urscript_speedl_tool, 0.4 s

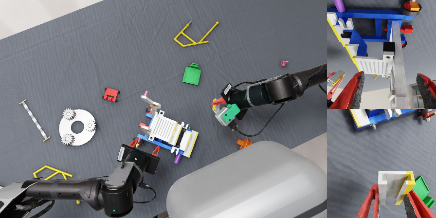R 184 801 204, -54 84 3, -62 -42 66, 26. L -51 731 63, 18 84 51, -94 -1 35, 56. Camera 923, 0 97 23, 100 0 0

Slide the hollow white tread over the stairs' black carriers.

speedl(in_tool([0.140, -0.074, -0.051, 0.03, 0.21, 0.31]), a=5) # right
rq_move(255) # right
speedl(in_tool([0.000, 0.000, 0.000, 0.00, 0.00, 0.00]), a=5) # left
rq_move(96) # left
